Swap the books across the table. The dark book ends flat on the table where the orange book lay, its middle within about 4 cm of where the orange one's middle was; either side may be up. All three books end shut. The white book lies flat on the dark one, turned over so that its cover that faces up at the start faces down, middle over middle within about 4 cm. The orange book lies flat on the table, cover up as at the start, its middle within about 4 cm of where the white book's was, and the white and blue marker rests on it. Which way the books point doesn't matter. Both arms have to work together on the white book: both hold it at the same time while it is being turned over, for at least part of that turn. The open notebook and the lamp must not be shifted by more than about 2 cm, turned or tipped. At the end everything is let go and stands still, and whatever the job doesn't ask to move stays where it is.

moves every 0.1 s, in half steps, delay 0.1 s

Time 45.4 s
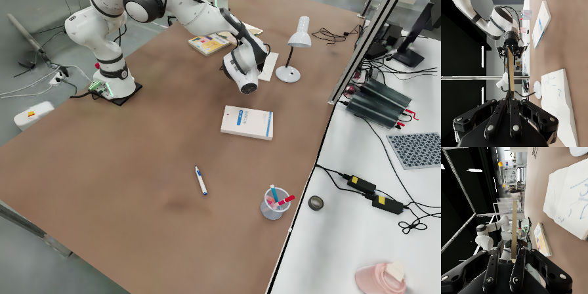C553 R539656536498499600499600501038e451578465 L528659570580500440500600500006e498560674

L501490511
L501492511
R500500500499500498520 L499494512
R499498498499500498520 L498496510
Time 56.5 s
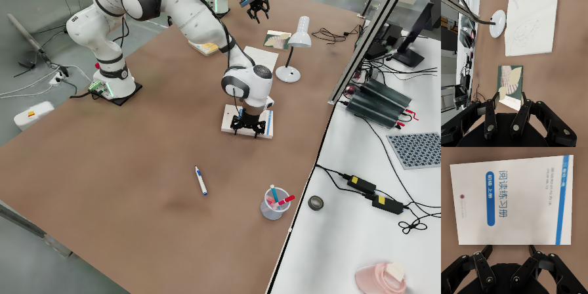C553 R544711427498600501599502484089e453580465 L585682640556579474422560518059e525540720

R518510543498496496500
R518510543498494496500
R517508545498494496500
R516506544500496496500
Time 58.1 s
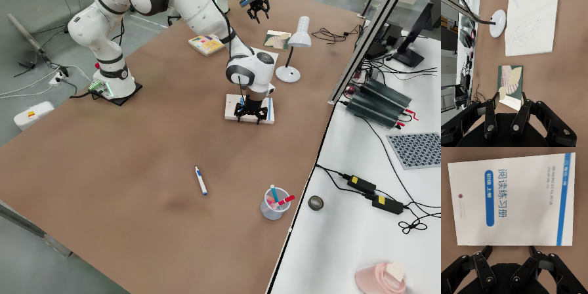C553 R549712449498600500599502490089e455579473 L585682640556579474422561518059e525540720

R510504546
R510504545
R510504545
R510504545
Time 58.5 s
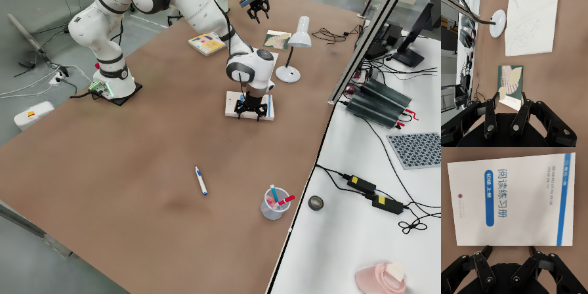C553 R549712454498600500600502491089e455578475 L585682640556579474422561518059e525540720

R510504545500498496500 L492484480502500504500
R510504545 L483468459503502505500
R510504545 L475464434503506510500
R510504545 L474464414503510510500
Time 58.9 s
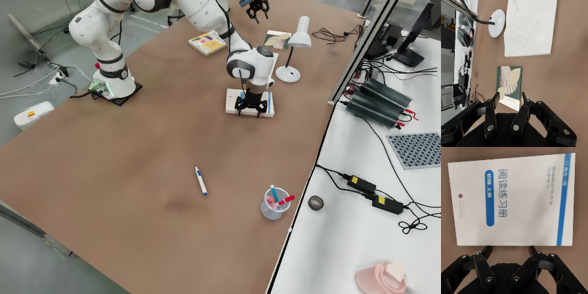C553 R550712460498600500600502491089e455578477 L583680638554581476421558517059e524540720

R510504545498498496500 L473474404502512512500
R509506543 L473486399503512514500
R510506542500496496500 L473498395504512516500
R509506540 L473508392506510517500
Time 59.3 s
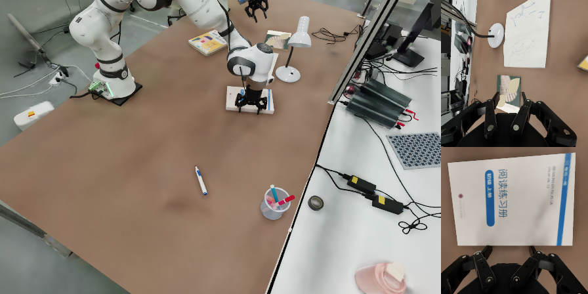C553 R551712465498600500600502492089e456577478 L577675627549584475418554521059e523540720

R508504529 L476518389506510517505
R507504521 L478524383506508517505
R506504511 L480528382504508516507
R506504503 L480530380504508516500
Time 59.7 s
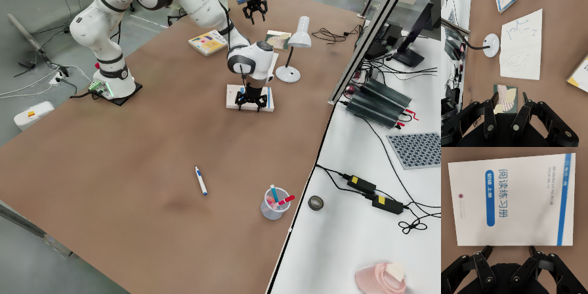C553 R551712468498600500600502493089e456577480 L572673614540588477414546524064e523541714

R505500488 L483530380504506516505
R505498475 L485530379503506514500
R504480473504506498500 L489530378503504514505
R504462473508514498500 L489530379502502512500
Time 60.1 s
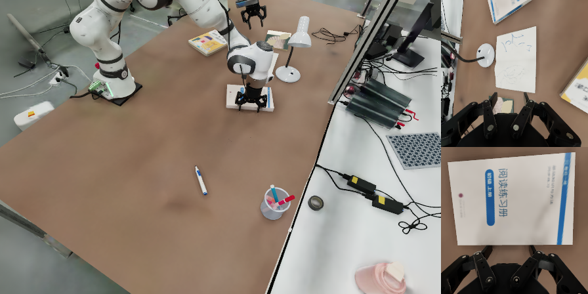C553 R551712467499600500600501493089e455577479 L567675600532592477411537526070e525543704

R503458480517528498500 L492532380500500513500
R503458494524540499500 L494534379500500513500
R504466500530546500490 L497536380500498513500
R505472504532548501490 L501536380498498514500
